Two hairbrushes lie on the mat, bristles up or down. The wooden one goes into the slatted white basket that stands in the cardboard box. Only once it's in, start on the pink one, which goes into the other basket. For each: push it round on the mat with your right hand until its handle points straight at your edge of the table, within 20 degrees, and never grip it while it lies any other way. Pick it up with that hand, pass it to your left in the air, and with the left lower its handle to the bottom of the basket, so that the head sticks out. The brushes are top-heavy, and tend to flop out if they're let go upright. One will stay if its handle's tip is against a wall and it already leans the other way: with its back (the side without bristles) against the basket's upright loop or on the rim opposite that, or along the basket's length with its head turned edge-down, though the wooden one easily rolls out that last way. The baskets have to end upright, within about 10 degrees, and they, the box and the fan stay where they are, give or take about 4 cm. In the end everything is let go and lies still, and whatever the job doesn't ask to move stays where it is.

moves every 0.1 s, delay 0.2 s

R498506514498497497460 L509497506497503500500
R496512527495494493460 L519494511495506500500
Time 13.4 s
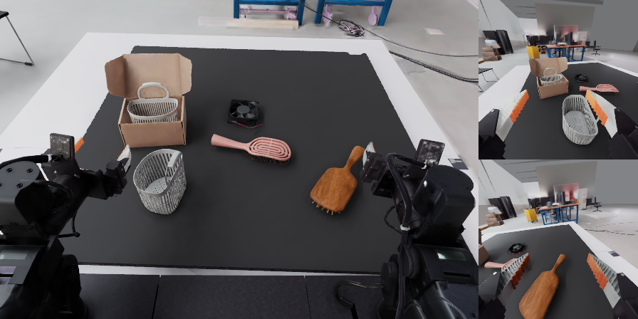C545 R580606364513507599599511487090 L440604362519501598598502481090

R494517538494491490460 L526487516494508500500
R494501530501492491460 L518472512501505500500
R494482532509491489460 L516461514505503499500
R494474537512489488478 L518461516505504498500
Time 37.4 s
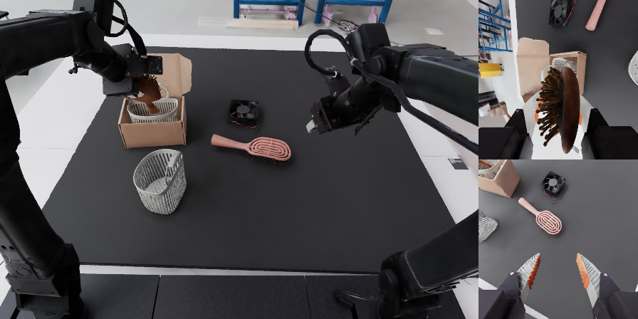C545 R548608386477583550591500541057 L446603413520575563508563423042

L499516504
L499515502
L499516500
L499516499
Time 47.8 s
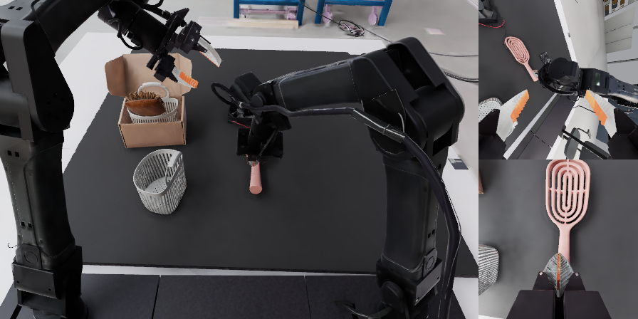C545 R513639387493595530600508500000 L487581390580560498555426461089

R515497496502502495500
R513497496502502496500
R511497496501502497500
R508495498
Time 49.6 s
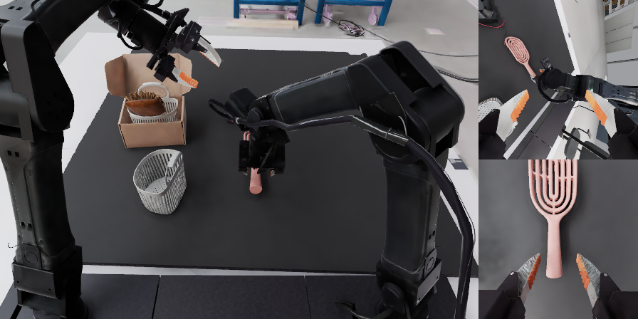C545 R517645384502594533600499496057 L487581390580560498555426461089

R496518505
R497516505
R498516504
R498515503
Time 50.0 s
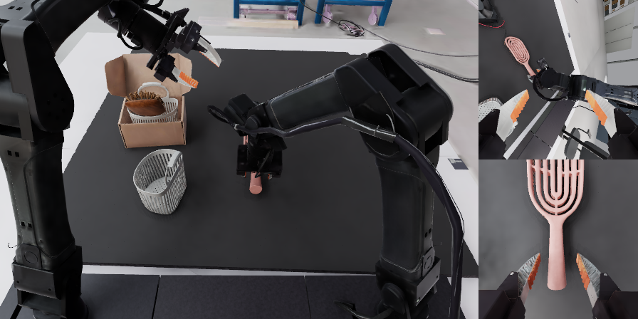C545 R516649386501594534600500496057 L487581390580560498555426461089

R498517502
R499517502
R499518502
R500519502
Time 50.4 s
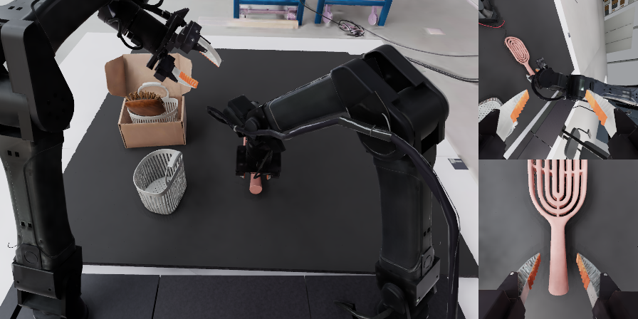C545 R515650387501594535600501496057 L487581390580560498555426461089

R500517502
R500514501
R500512501
R500512501
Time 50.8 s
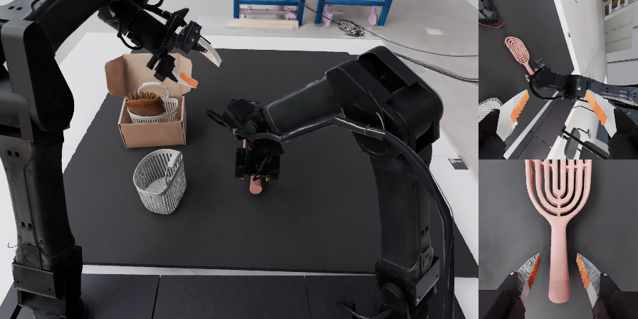C545 R515652387501594535600501496057 L487581390580560498555426461089

R501512501
R501512501
R501509500
R500505501
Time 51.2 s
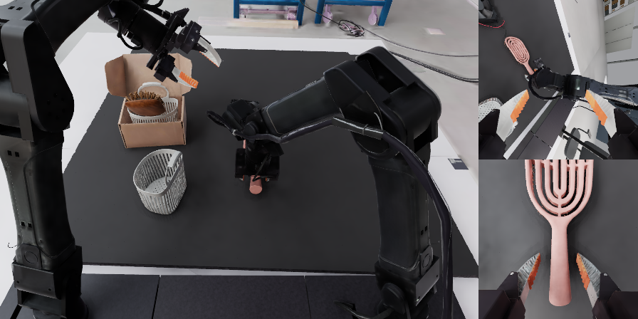C545 R515653387501594534600500496057 L487581390580560498555426461089

hold
hold
hold
hold
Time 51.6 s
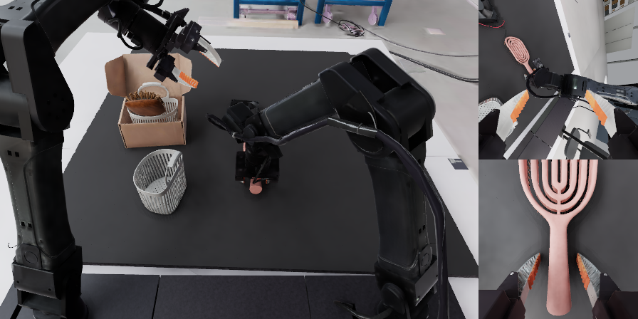C545 R515655387502594534600499496057 L487581390580560498555426461089

hold
R499498500500500500460
R498497500500500500460
R498497500500500500462
R498497501500500501475
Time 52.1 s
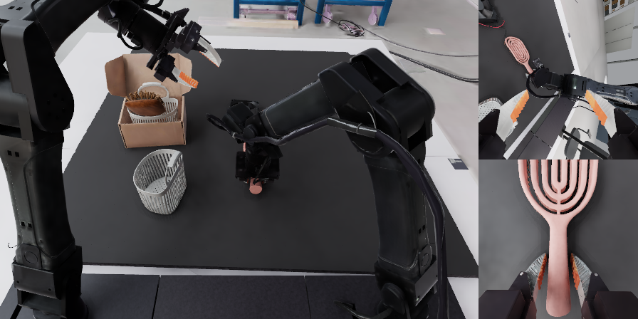C545 R515655387502594534600499497032 L487581390580560498555426461089

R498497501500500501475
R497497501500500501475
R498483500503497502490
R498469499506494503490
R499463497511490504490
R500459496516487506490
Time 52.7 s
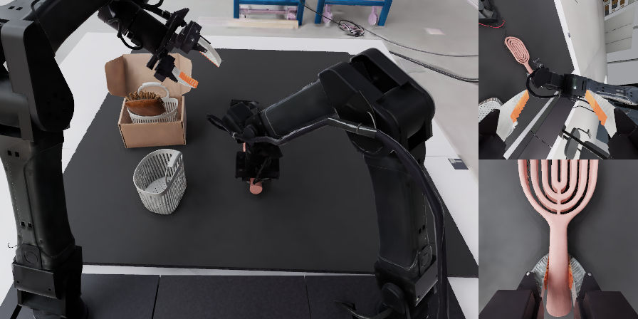C545 R515655387502594534600499497025 L487581390580560498555426461089

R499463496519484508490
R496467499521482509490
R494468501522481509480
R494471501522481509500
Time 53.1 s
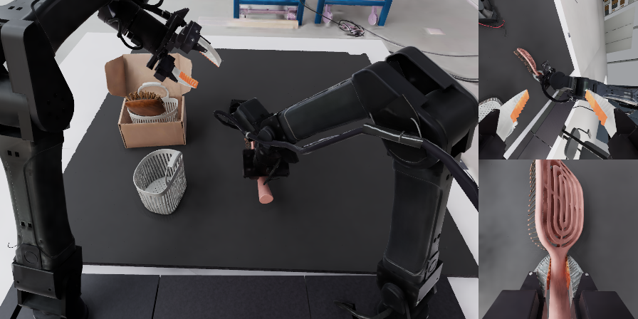C545 R518647384493590543600503509010 L487581390580560498555426461089

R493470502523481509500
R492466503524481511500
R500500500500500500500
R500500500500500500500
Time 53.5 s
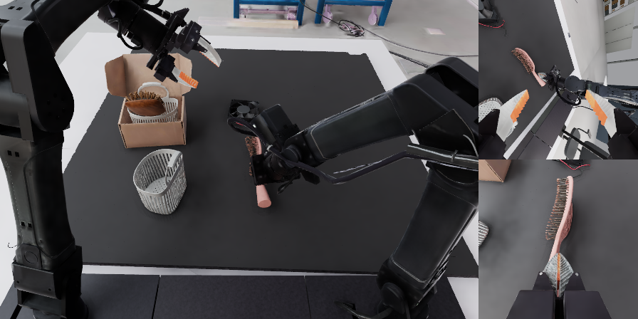C545 R519642381480581555596505527000 L487581390580560498555426461089

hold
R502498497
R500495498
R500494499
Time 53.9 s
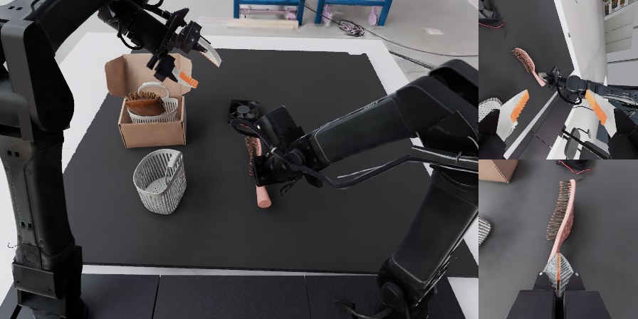C545 R519643381479581555595505530000 L487581390580560498555426461089

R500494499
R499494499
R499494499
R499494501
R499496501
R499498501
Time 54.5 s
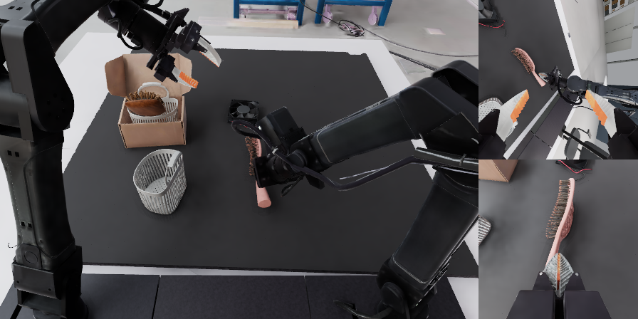C545 R520643380478581555595505530000 L487581390580560498555426461089

hold
hold
hold
R498500495497504495540 L503503500496496502500
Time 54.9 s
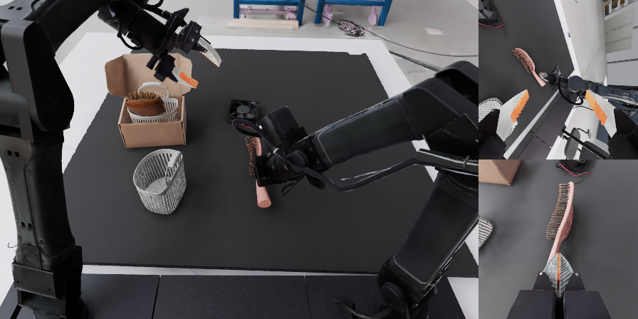C545 R520642381478580556595505530000 L487581390580560498555426461089

R495500489493507490540 L505507500493493504500
R492500485489509486540 L506509500489489505500
R493502484487511483519 L507511498487488506500
R502513483486512482510 L508510496486487506500
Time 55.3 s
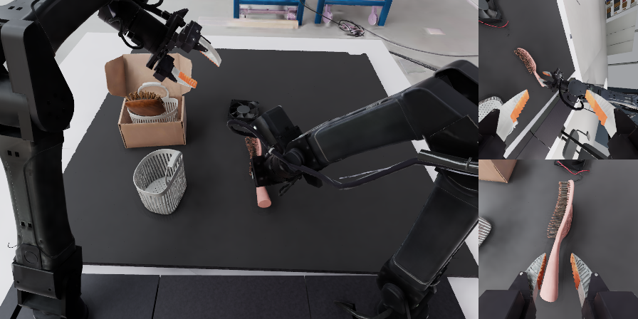C545 R518640379483581555596502527043 L487582391579562500558426465089

R509520481486512482500 L508508495486486506500
R513523487489509485500 L506507495486486506500
R511522493492506489500 L505505495487486507500
R509520499494504492500 L505503495487486507500
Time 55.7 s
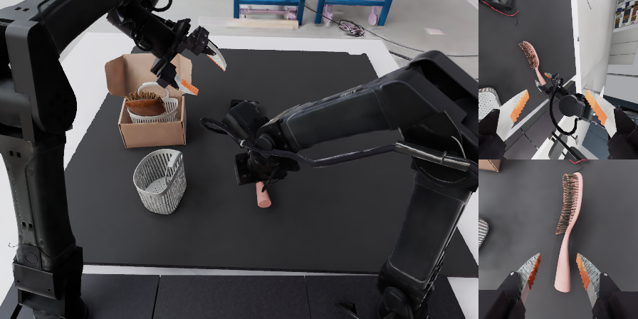C545 R514641377497587549598493519057 L488585392575566501565427481089

R505517503496502495500 L505503495487486507500
R503512503497502496500 L504500496490489505500
R501511503498501497500 L503500496490489505500
R502511504499501497500 L503502496489488505500
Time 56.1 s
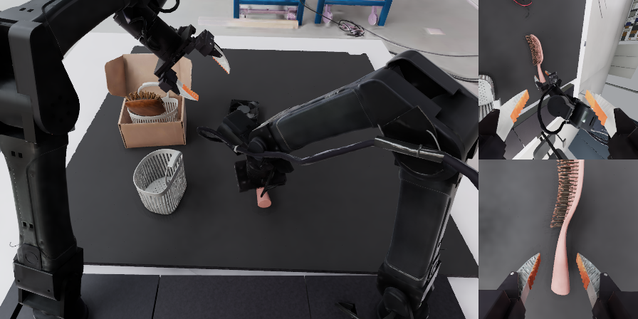C545 R516646376504589545598488516057 L490587392570571502571430498089

R502510504 L504503495490491505500
R502511505 L505505495489490505500
R503513505498501497500 L504506495487489506500
R504514505498501497500 L504508495485487507500
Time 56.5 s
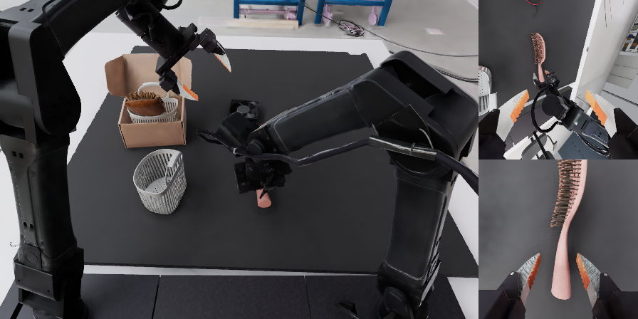C545 R516647376504589545598487516057 L490587392567574504573433510089

R505515505498501497500 L504509495484486507500
R504511504498500498500 L503508494487490506500
R503510502498500497500 L502507494491493504500
R504509500497500497500 L502505494494496503500
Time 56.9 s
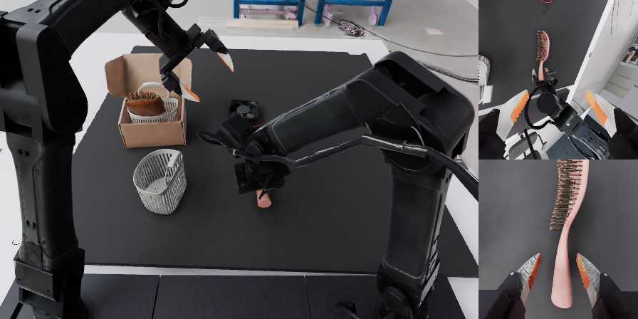C545 R516649377504589545598488515057 L491588392563577503574438524089

R504510499497500497500 L502504494495498502500
R504510499497500497500 L502504494496499502500
R504510499497500497500 L503504494496499502500
R503508499497500497500 L503503495497499501500
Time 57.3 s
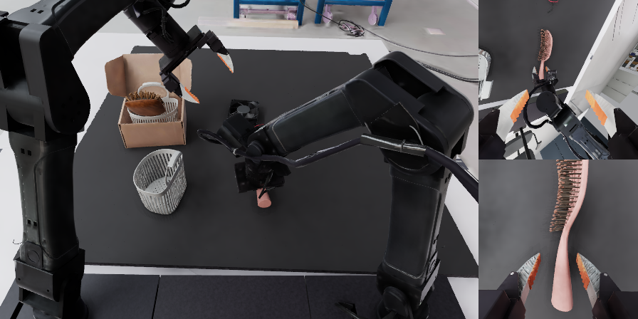C545 R516649378504589545598488515057 L491588392562578503574440530089

R502503500 L502503497
L500502499
R499498501 L499502500
L499502500
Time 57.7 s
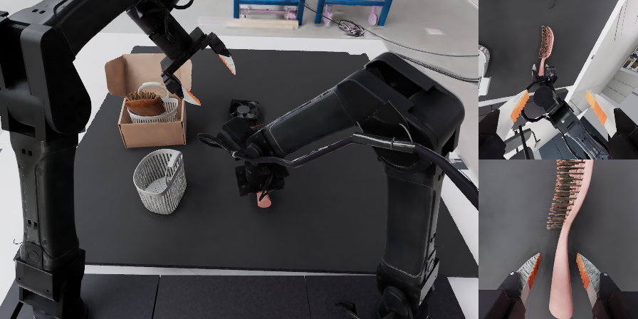C545 R517651378506590544598486515057 L491588391561579501575441531089

L499502500
L499502500
L499502500
hold
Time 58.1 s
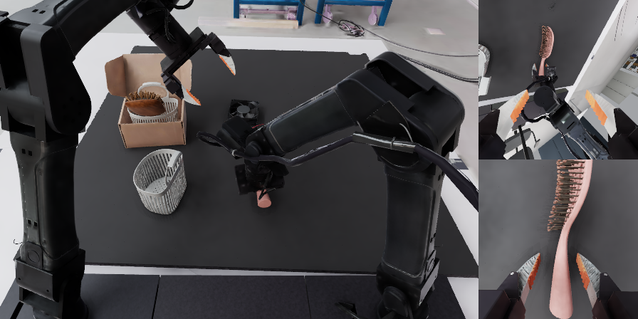C545 R517651378506590544598486515057 L491589391561579501575442532089

hold
hold
hold
R501503500500500500460
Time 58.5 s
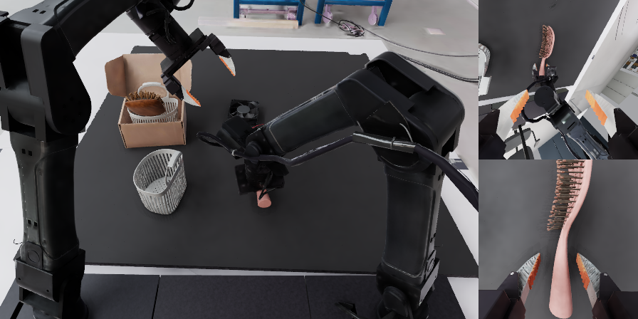C545 R517651378506590543598486515057 L491589390561579501575442532089

R503504500500500500460
R503504500500500500462
R503503500500500500478
R503504499500500500479
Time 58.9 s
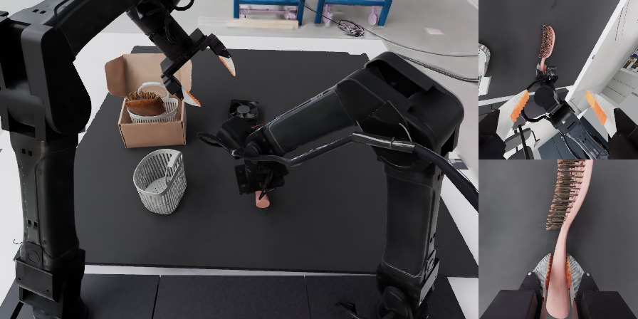C545 R517651378507590543598486515022 L491589390561579501575442532089

R503504499500500500479
R504490499504498499490
R504476499507496498490
R505471499513493497490
R505466501520490496490
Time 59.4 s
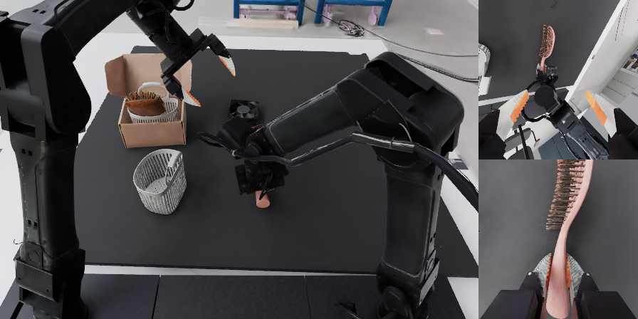C545 R517651378507590544598485516022 L491589390561579501575442532089

R504468503525488496490
R501470505527487495490
R498469509529487496490
R496466511531487498490
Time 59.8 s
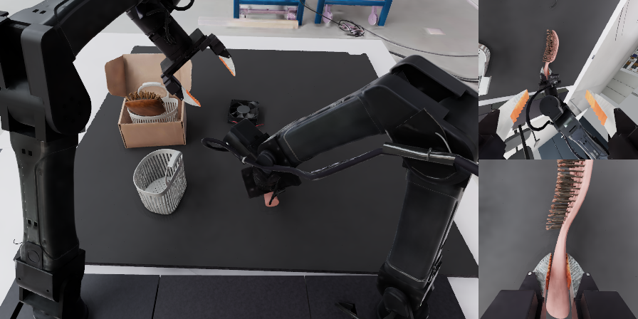C545 R521646376506583555595477523022 L491589390561579501575442532089

R495463512532487499490
R494461512532487499490
R493459512533487500490
R493457511533487500490
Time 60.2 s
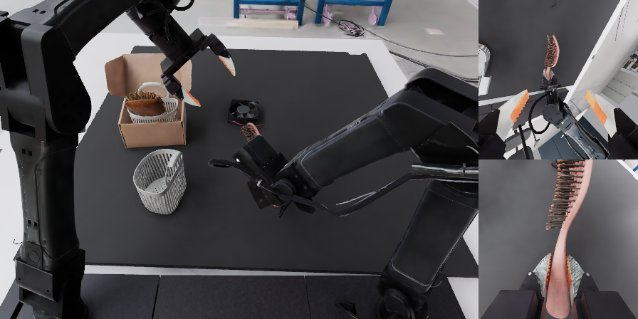C545 R523643375502569572588465531022 L491589390561579501575442532089

R492456510533487501490
R491453510533487502490
R486448509531488504490
R482446508528489504490
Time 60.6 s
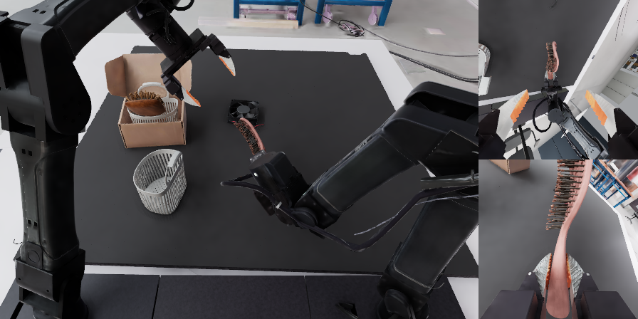C545 R524640376494552585580452535022 L491589390561579501575442532089

R475442506522493505490
R470441503516495505490
R468442501511497505490
R468440502509499506490
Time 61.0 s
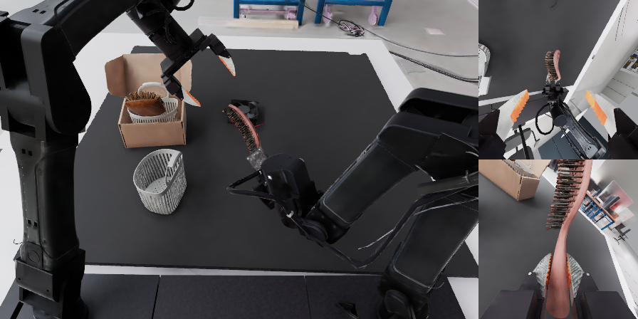C545 R520630377484534593575444534022 L491589390561579501575442532089

R474450500505501505490
R478460498503502502490
R488472497502502502490
R495480498502502503490
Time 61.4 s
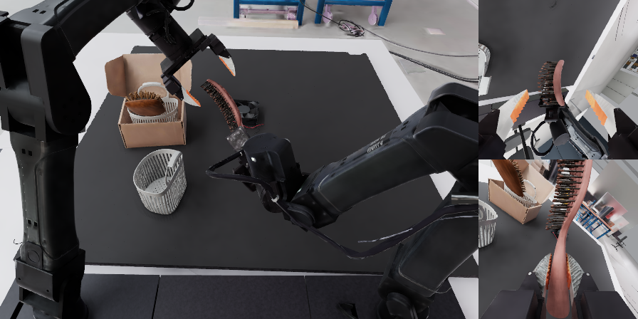C545 R509615378480527594576443532022 L491589390561579501575442532089

R500485498502502505490
R499483499503501506490
R498481499504501508490
R497479499504501509490
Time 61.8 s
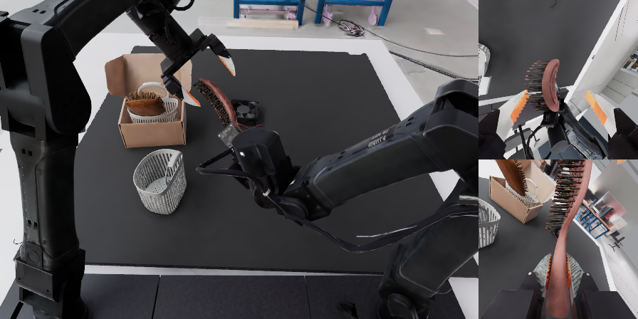C545 R508614378482529594573440533022 L491589390561579501575442532089

R497481499504501508490
R497485500503500506490
R497491501502500504490
R498495501
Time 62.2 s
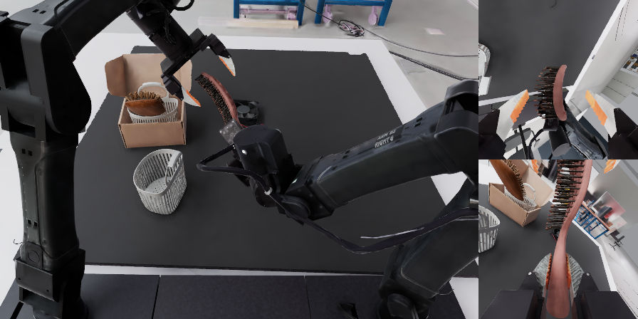C545 R508611378482527595576443531022 L491589390561579501575442532089

R499498500
hold
hold
hold
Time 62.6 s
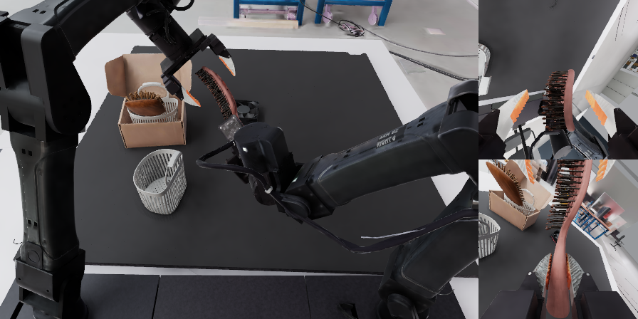C545 R507609378481525595578445530022 L491589390561579501575442532089

hold
L500500500500501500460
L500500500500501500460
L501500500500500500460
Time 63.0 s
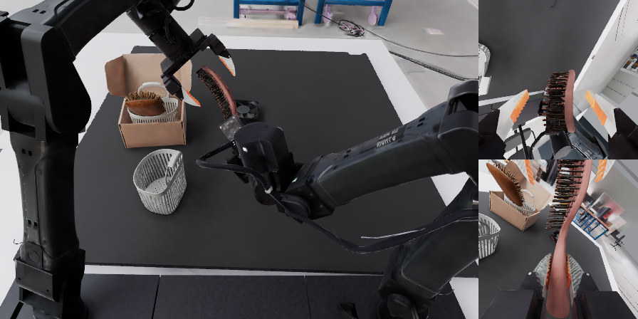C545 R507609378481525595578445530022 L491589390561579501575442532080

L500498499500500500460
L500497499500500500460
L498498499500500501468
L499498499500500501469
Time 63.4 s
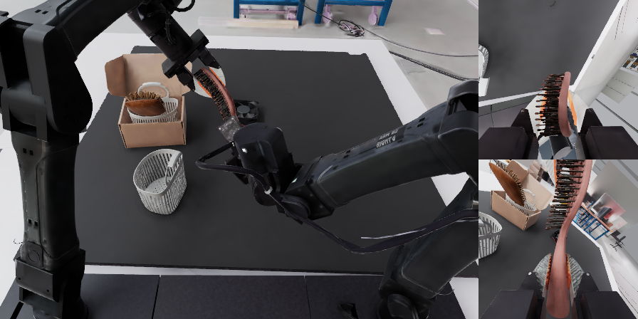C545 R507610378481525595577444531022 L492589391562579500575441532032

L499498500501500501469
hold
hold
hold
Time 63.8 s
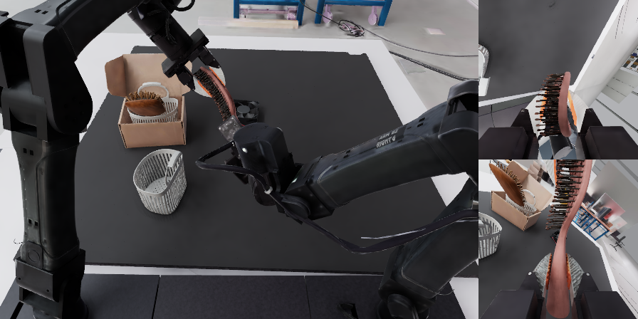C545 R507609378481525595577444531022 L492589391562579500575442532032

hold
R501501499500501500536
R501500498500501500536
R503499491500500500528
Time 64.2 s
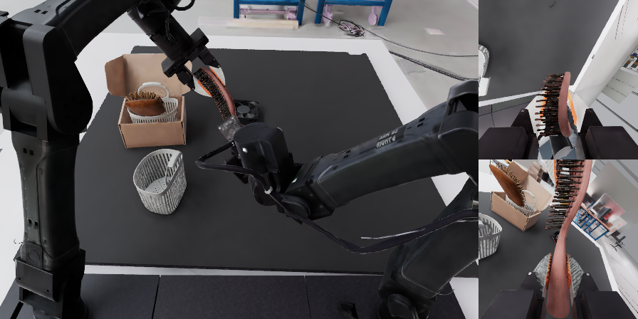C545 R507609378481525595578445530025 L492589391561579500575442531032

R503500484 L501499501
R506503479497499497500 L496496501508500502490
R509508478495499495500 L490495502515500506490
R515512482493500494500 L485492501521500509490
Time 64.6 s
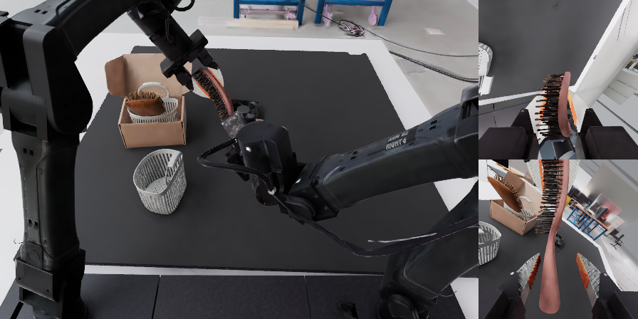C545 R508605376481521596581448528057 L491590390560580500576443532032

R519516485492500493500 L483484501527501510490
R522519492490500493500 L484480502529501511490
R523521497489499493500 L483483504530501512490
R522523502487498494500 L483486506529500513490
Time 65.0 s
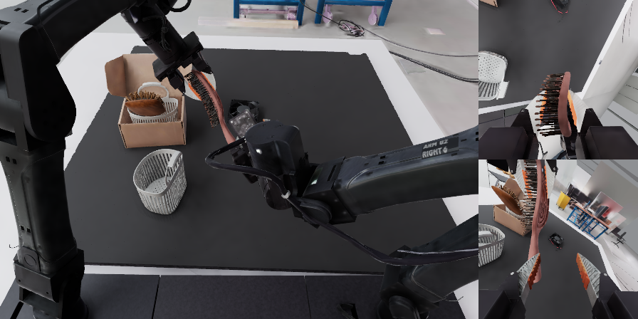C545 R511601371481522596583451528057 L486590389551585512582447524032

R521525504486498494500 L482489507528500514490
R516526503485497494500 L482487508528500515490
R512525502485496495500 L481485507529500516490
R510522501485495496500 L481484506528500517490
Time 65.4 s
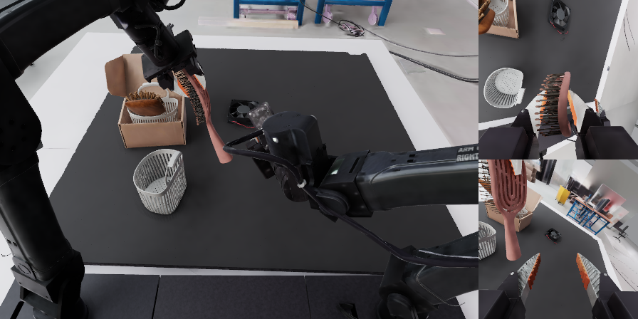C545 R519601373484528595584454528057 L481588388539586531589456511032

R508516502486495498500 L480483505528499517490
R505512501486496499500 L480483504527499518490
R503512501486496499500 L479484502526499520490
R502513499486496499500 L480484499523500521490
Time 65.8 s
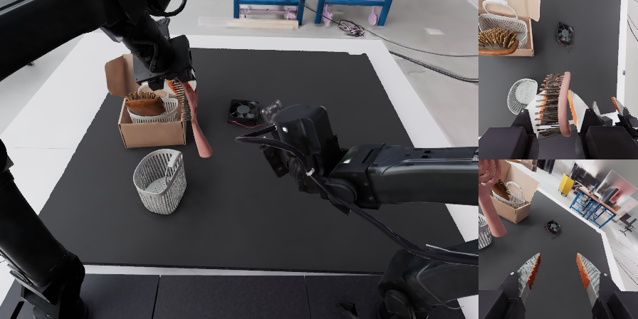C545 R525604375485537592585457531057 L476587386525584548596471500032

R503514498486496499500 L480485497520500522490
R503514498486496500500 L482487494515502522490
R502512498486496500500 L483490490511503522490
R502512497486497500500 L486493488506503519490
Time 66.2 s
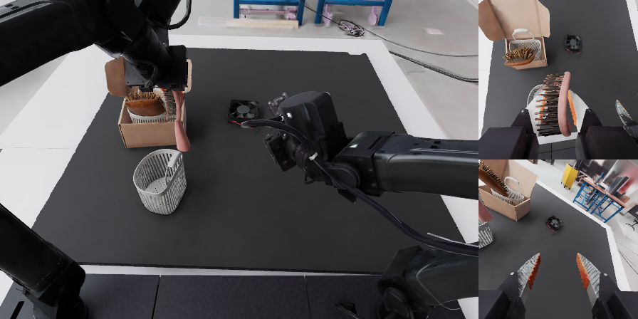C545 R527605376484544588586462534057 L472585383510578561599492493032

R501512496486497500500 L487497485501504517490
R501513496486497500500 L489498486499503514490
R501514497486497500500 L491496488498504511490
R501514497487496500500 L495494491498503508490
